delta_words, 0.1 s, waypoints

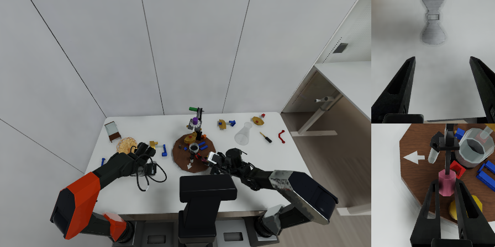R 80 733 338, -73 49 48, 42 -24 88, 16. L -196 741 293, 7 95 29, 100 -8 1, 57. Camera 831, -2 79 62, 100 2 0

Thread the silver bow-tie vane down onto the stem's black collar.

R left 1 near 1 tipaway 0 close 16 L left 1 down 21 near 1 tipnear 2 tipleft 3 close 1
